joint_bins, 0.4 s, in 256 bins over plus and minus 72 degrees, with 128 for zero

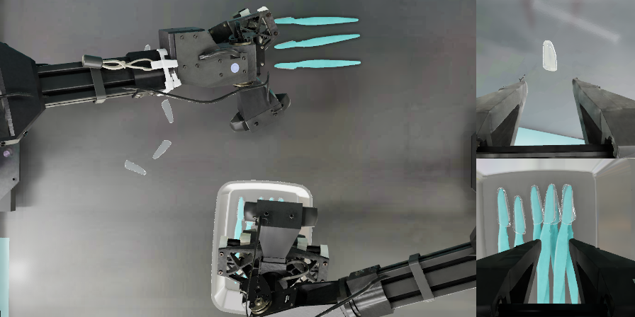R joints 23 29 -6 -18 79 123, -117 -46 76, 37 -5 -93, -7 -100 3, 18. L joints 13 33 -5 25 70 65, 195 43 45, 36 19 -91, -48 88 -1, 36. Camera -12 -9 870, 1 2 -100, 1 -100 -2

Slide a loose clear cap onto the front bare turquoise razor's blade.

122 115 144 123 116 103 70 128 130 129 129 125 126 142
